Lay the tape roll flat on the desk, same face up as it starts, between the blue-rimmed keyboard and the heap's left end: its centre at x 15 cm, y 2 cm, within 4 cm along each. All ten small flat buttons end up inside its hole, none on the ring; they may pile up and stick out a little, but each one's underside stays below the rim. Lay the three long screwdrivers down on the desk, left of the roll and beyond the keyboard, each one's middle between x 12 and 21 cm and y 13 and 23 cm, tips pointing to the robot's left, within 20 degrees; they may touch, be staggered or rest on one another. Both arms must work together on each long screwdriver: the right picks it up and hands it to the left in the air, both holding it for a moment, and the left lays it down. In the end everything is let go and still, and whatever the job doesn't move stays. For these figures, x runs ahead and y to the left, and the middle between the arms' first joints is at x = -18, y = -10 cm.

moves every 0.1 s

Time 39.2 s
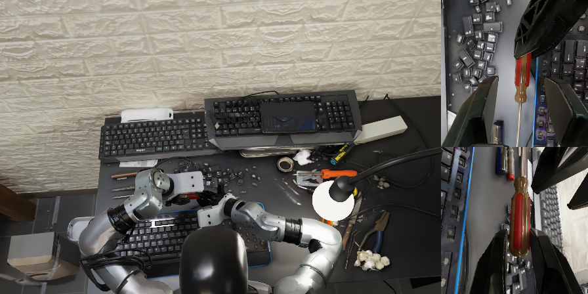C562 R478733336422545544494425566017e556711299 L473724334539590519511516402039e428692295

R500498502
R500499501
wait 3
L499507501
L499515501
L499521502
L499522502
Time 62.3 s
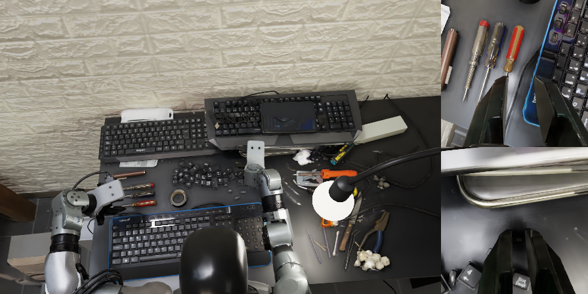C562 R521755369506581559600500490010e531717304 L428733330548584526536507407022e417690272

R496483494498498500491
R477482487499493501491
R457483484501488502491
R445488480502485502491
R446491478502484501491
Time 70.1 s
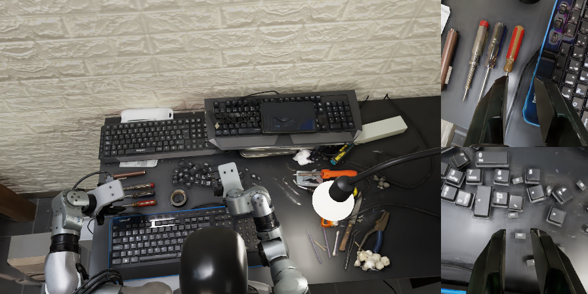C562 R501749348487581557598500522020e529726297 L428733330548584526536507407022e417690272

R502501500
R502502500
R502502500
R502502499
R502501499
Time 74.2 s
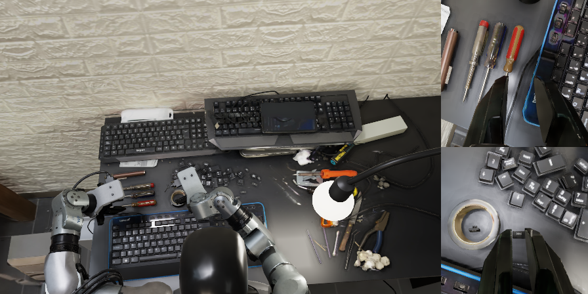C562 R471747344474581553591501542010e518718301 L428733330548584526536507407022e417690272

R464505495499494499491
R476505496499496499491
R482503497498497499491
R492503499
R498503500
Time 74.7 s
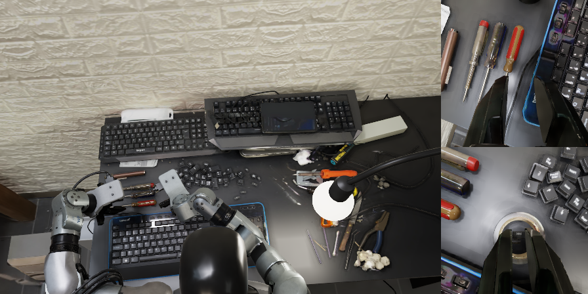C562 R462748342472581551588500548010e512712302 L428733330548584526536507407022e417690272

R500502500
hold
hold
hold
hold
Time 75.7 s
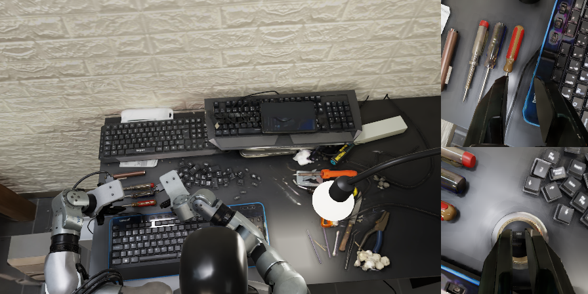C562 R461750343472581551588501548011e512712301 L428733330548584526536507407022e417690272

R501505500500500500506
R502503500
R502503500
R501502500
hold
R502501500
R502491500
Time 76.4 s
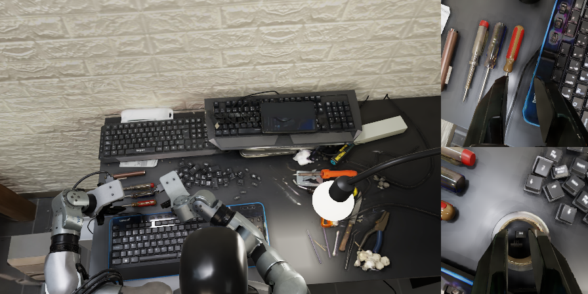C562 R461751343472581551588500548016e512713301 L428733330548584526536507407022e417690272

R501480500
R513482501500504500509
R526490501500506502509
R542496503501510502506
R551494507503512502500
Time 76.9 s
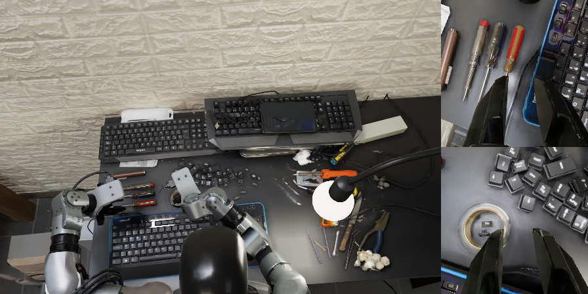C562 R470747344477581554591499541024e516716301 L428733330548584526536507407022e417690272

R555493507504512503500
R557493507505512503500
R556493506505512503500
R555494506505512502500
R551495506504512502500
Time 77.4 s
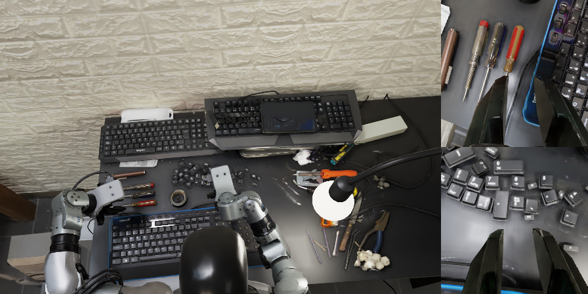C562 R496746347488577562598499521024e530726297 L428733330548584526536507407022e417690272

R547496505503511502500
R536499504502508502500
R528502503502506502500e524502494
R515508501501503501500e518502494
R506512499
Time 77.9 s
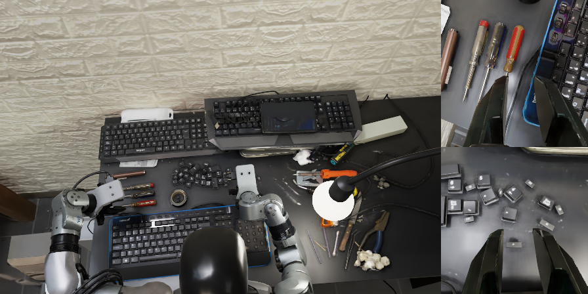C562 R511747349495575566600500508024e540728294 L428733330548584526536507407022e417690272

R499510498
R501505499
R501502499
R502502499
R502502499
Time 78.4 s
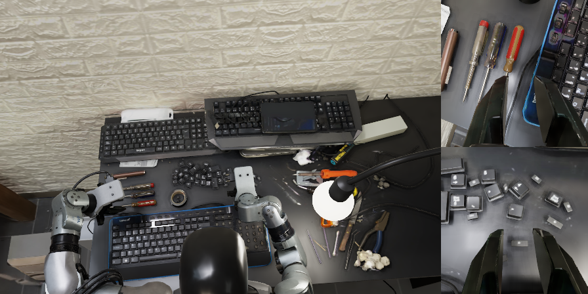C562 R511749349494575566600501509024e540728293 L428733330548584526536507407022e417690272

R502502499
R502502499
R502502499
R502502498
R502501499
hold
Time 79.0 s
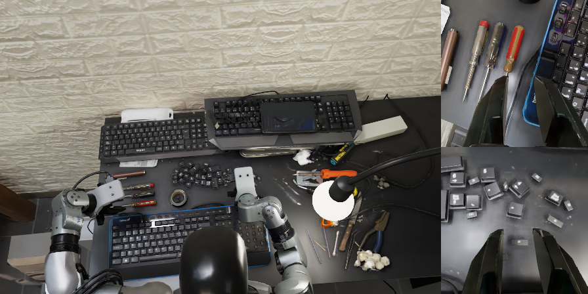C562 R511749349494575566600501509024e540729292 L428733330548584526536507407022e417690272

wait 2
R502507500
R502514499
R502517500
R501514501
R501508501
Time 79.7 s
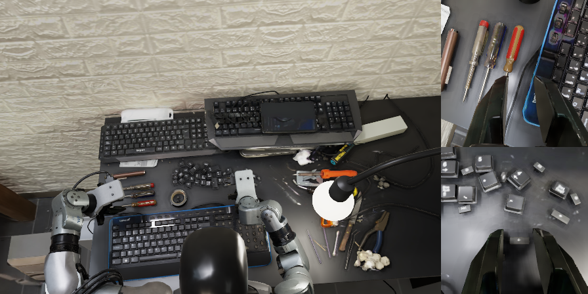C562 R511754348494575566600501509024e541730291 L428733330548584526536507407022e417690272

R501505500
R502503500
R502502500
R501502499499500500476
R501502499499500500476
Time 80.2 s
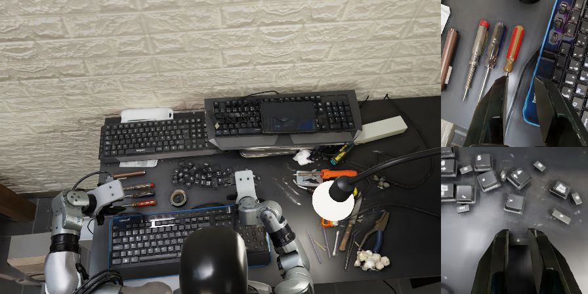C562 R511754349494575566600501509016e542730290 L428733330548584526536507407022e417690272

R501502499499500500485
R502502500500500500485
R502502500500500500485
R497490499
R492479498499499499490
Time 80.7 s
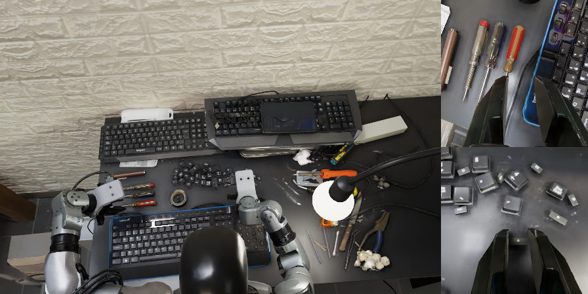C562 R511753349495574567600499509016e540729291 L428733330548584526536507407022e417690272

R468480495497492500490
R448489491496487500490
R436500488495484499490
R433503487495484498490
R434503490496485497490
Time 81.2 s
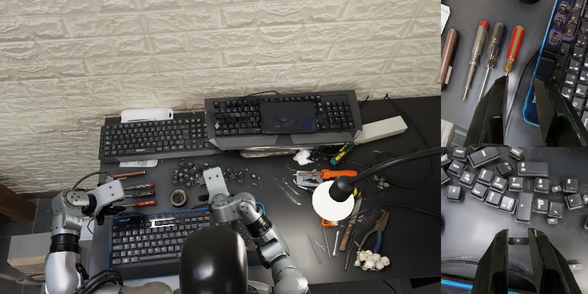C562 R487747346481577561596501529016e527724297 L428733330548584526536507407022e417690272

R435504490496485497490
R443505491496487497490
R451505492496488498490
R465505494497492498490
R475505496498494498490
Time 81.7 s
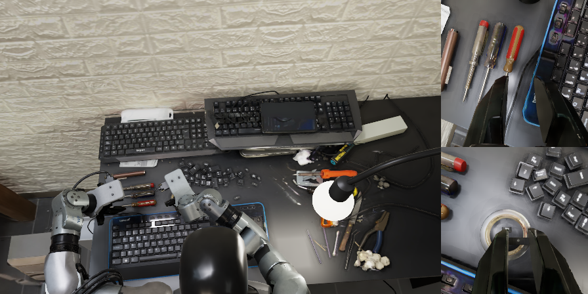C562 R464747343472580553589501546016e514715301 L428733330548584526536507407022e417690272

R487504498499497499490
R495502499
R498501499
hold
hold
R500504499
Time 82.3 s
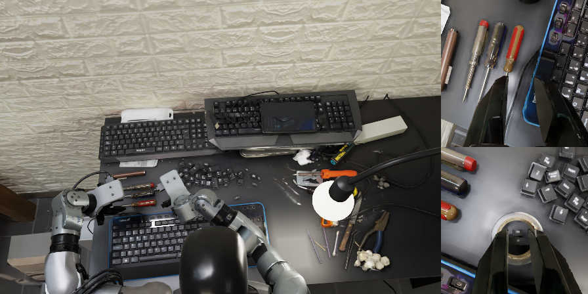C562 R462748343471580552588500548016e513713301 L428733330548584526536507407022e417690272

R500507498
R500506499500500500514
R499501500500500500507
R499500500500500500505
hold
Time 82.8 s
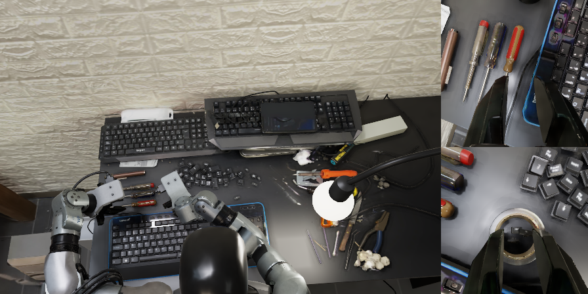C562 R462750342472581552588500547023e513714301 L428733330548584526536507407022e417690272

hold
hold
hold
R499492500
R499485500
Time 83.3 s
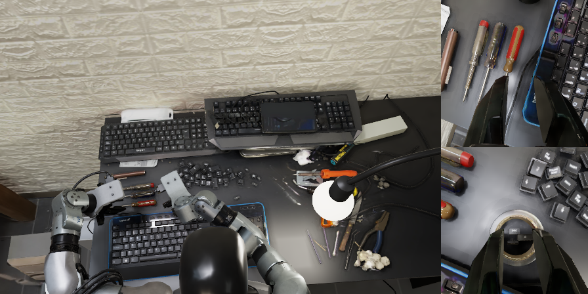C562 R462750343472580552588500547023e513714301 L428733330548584526536507407022e417690272

R512486503499502500500
R522492504498504501500
R537496509499508502500
R547496513499510502500
R552495515500511502500
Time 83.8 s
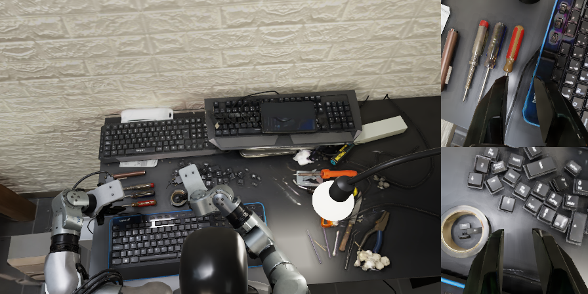C562 R475747346479581555593499538023e519717302 L428733330548584526536507407022e417690272

R551494514499511501500
R546495512499509501500
R541495512499508502500
R531499509500506502500
R523502506500505502500
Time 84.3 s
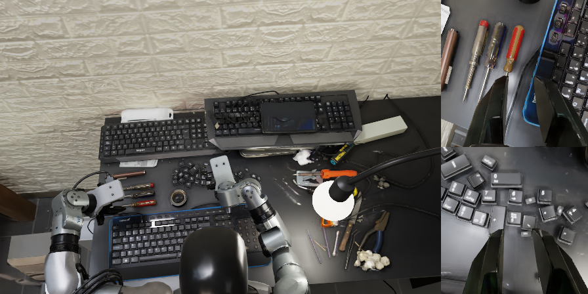C562 R496747352488581557597499523023e530720302 L428733330548584526536507407022e417690272

R512507503
R506510502
R501507501
R501503500
hold
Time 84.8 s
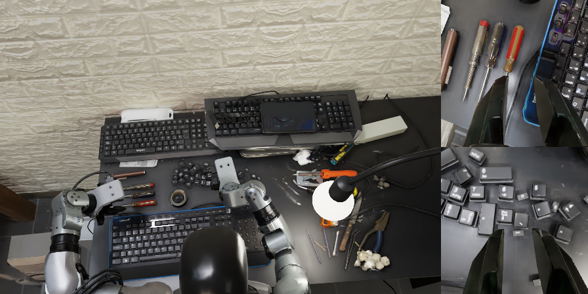C562 R498749353487581556598501521023e532721301 L428733330548584526536507407022e417690272

hold
hold
R501504500
R501508500
R501511500
R501512500
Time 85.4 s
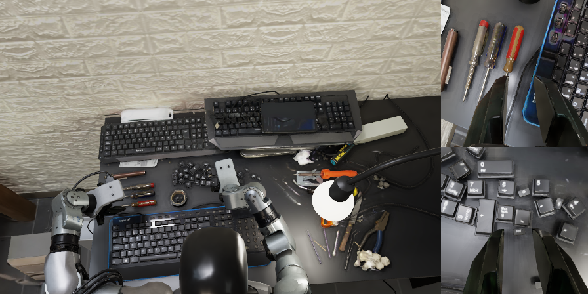C562 R498752352487582556598501522023e533722300 L428733330548584526536507407022e417690272

R501511501
R501509501
R501505501
R501503500
R501501501
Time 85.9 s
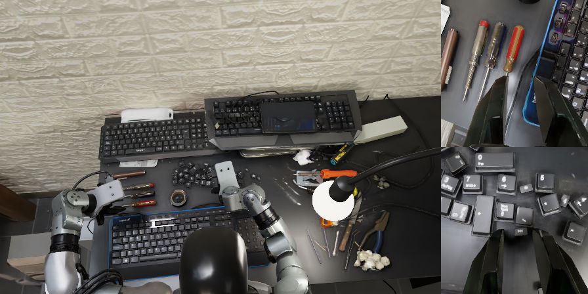C562 R498755352487581557598501522023e533723300 L428733330548584526536507407022e417690272

R501501501
R501502500499500499477
R502501500499500499477
R501501500499500499489
R501501499499500500490
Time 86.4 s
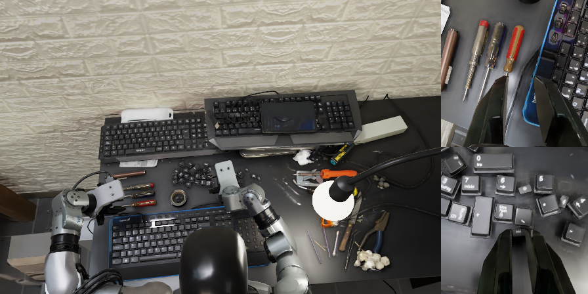C562 R498755353487581557598500522010e533723300 L428733330548584526536507407022e417690272

R501501500500500500490
R501501500500500500490
R497489498500499500490
R492478497
R469479491499493501490
R448487485499488501490
R438497480499486500490
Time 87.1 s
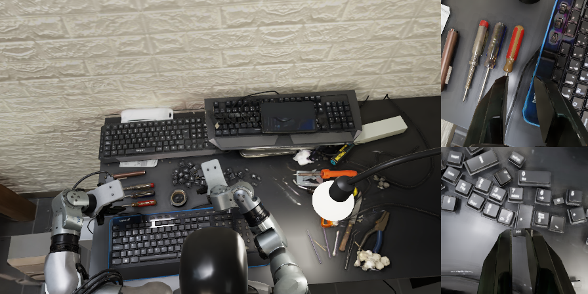C562 R486748350481581556595501531010e526720301 L428733330548584526536507407022e417690272

R438500481499487499490
R445501484500488499490
R452502486500490498490
R467503490500493498490
R476503493499495499490
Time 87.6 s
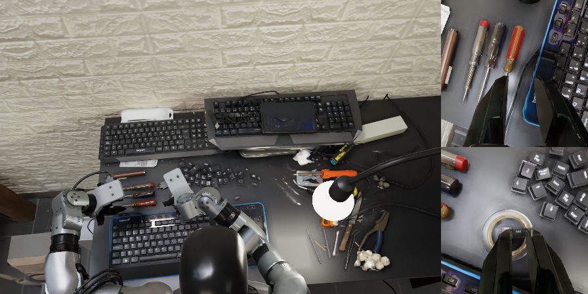C562 R464747343473581552589501546010e513714302 L428733330548584526536507407022e417690272

R488503497
R495502498
hold
hold
hold
R499505499
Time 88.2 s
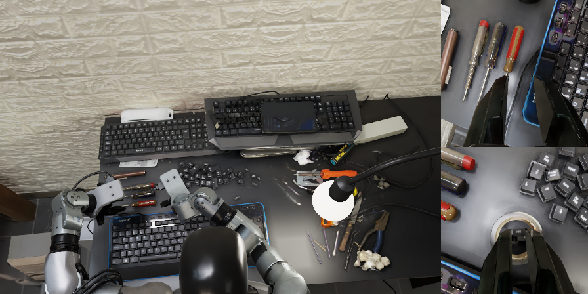C562 R462748343472582551588501547010e512712302 L428733330548584526536507407022e417690272

R498511499
R499509499501500500514
R500505500500500500510
R500501500500500500507
hold
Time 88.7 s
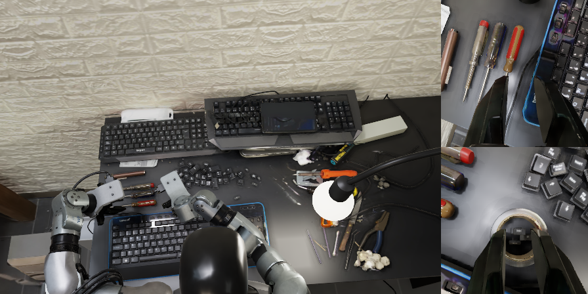C562 R462751342472582550588501547020e512713301 L428733330548584526536507407022e417690272

hold
hold
R500491501
R500482501
R508484503500505500500
R514491505499509501500
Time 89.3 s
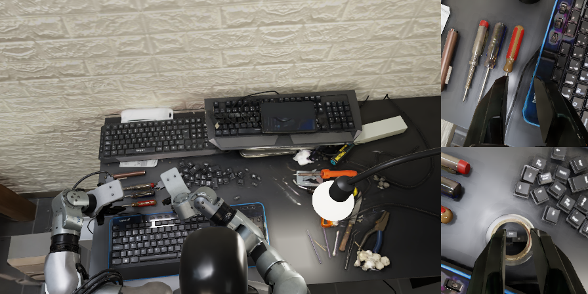C562 R464747344475581553590499544020e512712302 L428733330548584526536507407022e417690272

R525497510499515502500
R533498515499520501500
R537497517499523502500
R537497517499523502500
R538498518500523502500
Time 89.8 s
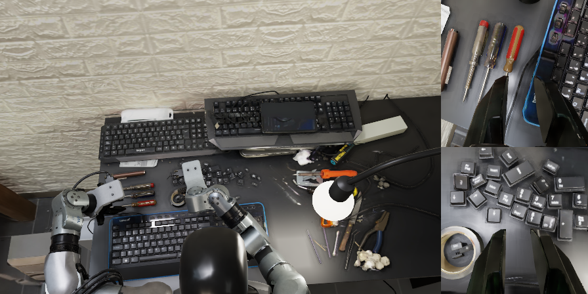C562 R478746350492581558599499516020e516716301 L428733330548584526536507407022e417690272

R538498518500523501500
R538498518500523501500
R539498518500524501500
R540499518500524501500e503501501
R542500517499524500500e502499502
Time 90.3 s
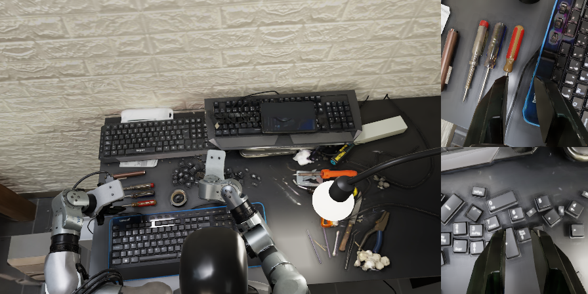C562 R492745357508581558599501485020e519717302 L428733330548584526536507407022e417690272

R544502517499525499500
R542501517499524499500
R539499517500523499500
R536499516500521499500
R530502513500517499500
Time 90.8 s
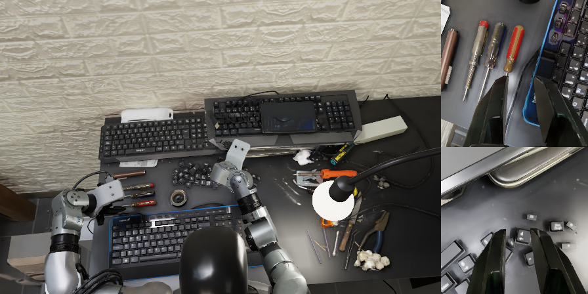C562 R509746363527582551588500453020e521714304 L428733330548584526536507407022e417690272

R525504511500514499500
R516509506500509499500
R509512504501505499500
R504508502
R502504501
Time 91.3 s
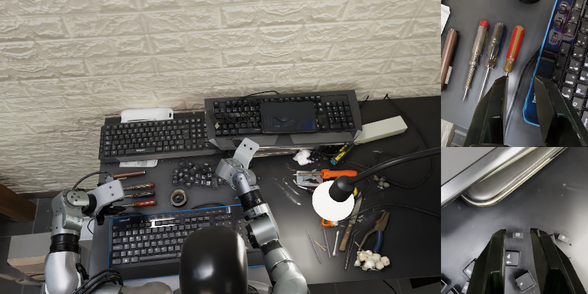C562 R515750366534582546581500441020e522713305 L428733330548584526536507407022e417690272

hold
hold
hold
R501504501
R501508500
R501511500
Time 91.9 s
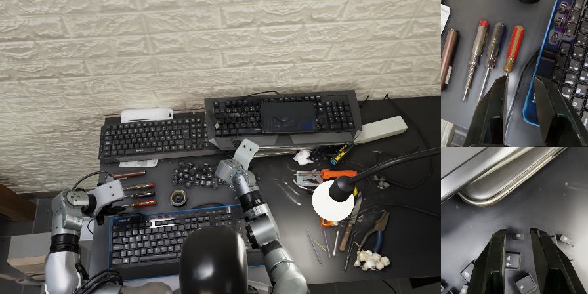C562 R515751366534582547581500441020e522713305 L428733330548584526536507407022e417690272

R501511500
R501510500
R501510500
R500507500
R500503500
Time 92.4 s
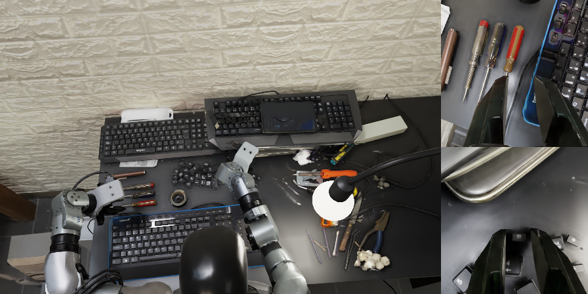C562 R515755366534581547581500441020e522714305 L428733330548584526536507407022e417690272

hold
hold
R501502499499499500480
R500502499499499500480
R501502499499499500491
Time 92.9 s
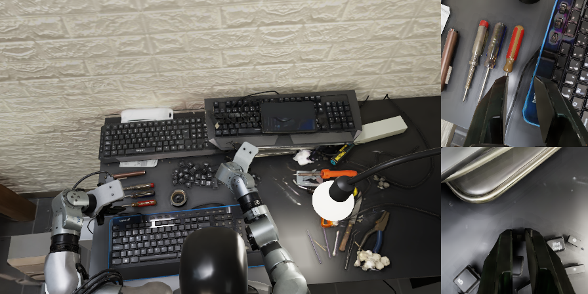C562 R515755366534581547581500441010e522714305 L428733330548584526536507407022e417690272

R501502499499499500491
R501502499499499500491
R498490498499498500491
R495479497499496500491
R483480492500490500491
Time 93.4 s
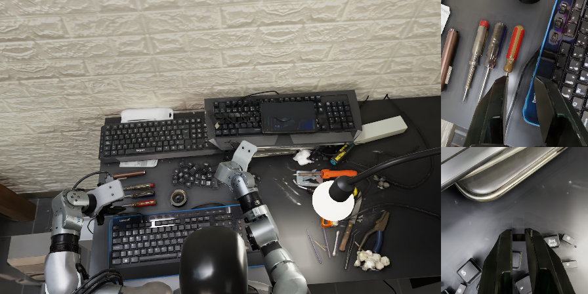C562 R514751365534581548583498445010e521714305 L428733330548584526536507407022e417690272

R471487488500483501491
R464493485501479501491
R461494484501477501491
R460495484501477501491
R460496483500476501491
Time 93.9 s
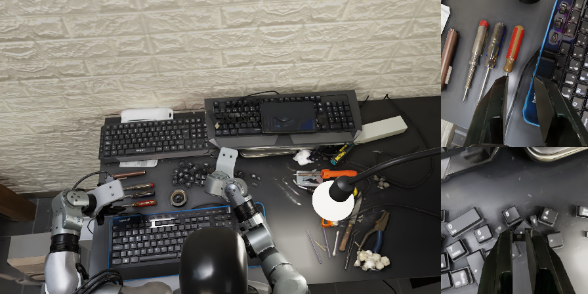C562 R500749359517581556596499472010e519718301 L428733330548584526536507407022e417690272

R460497483500476501491e487504491
R459498482500476501491e486503492
R461498483500477500491
R466498484501478500491
R462498482501477500491
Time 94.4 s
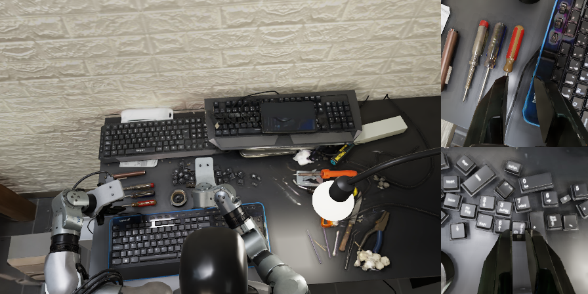C562 R483749352497582558600500506010e515718299 L428733330548584526536507407022e417690272

R459498481500476500491
R460498482500477500491
R463500481499477500491
R469501483499481500491
R473501486499484500491
